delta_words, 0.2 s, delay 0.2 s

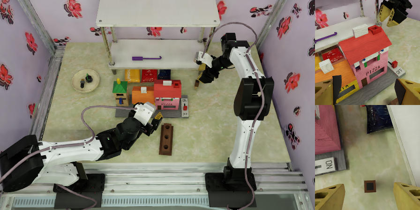R 201 820 629, -59 80 15, 20 -3 98, 52. L -21 761 405, 49 27 83, 84 10 -53, 61. Camera 952, 0 87 49, 100 0 0

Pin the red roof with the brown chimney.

R right 3 down 25 away 3 tipnear 1 ccw 1 tipleft 1 L tipaway 0 close 1
